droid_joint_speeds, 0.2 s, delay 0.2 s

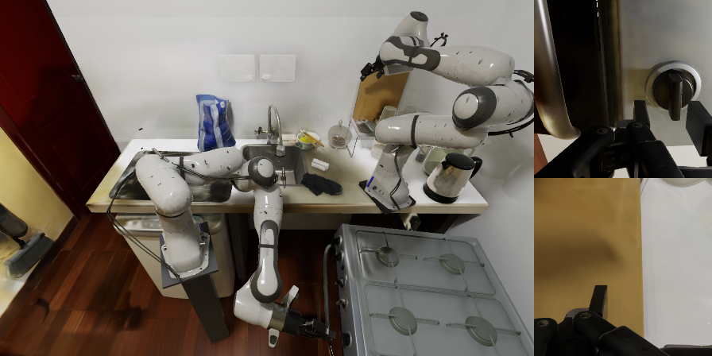R joints -4 -63 -7 -160 -3 127 -9, 353 -536 413, 50 -1 -86, 1 100 -1, 89. L joints -69 99 -48 -123 -154 105 -25, -472 69 -76, -54 -81 -23, -17 -17 97, 35. Camera -657 363 908, 69 -25 -68, -34 -94 0

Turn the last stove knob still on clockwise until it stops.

[0.00, 0.00, 0.00, 0.00, 0.00, 0.00, 0.00, 0.00, -0.01, 0.00, 0.01, 0.01, 0.03, 0.01, 0.00, 0.61]
